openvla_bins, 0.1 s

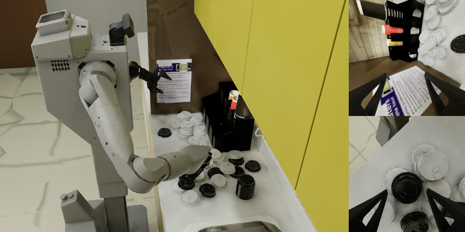R 64 310 1768, -32 64 70, 56 -47 68, 89. L -49 -172 2029, 83 39 40, -54 73 41, 88. Camera 1305, 0 -83 -56

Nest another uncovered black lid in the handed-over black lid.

128 130 130 128 128 128 255 128 128 128 128 128 128 255
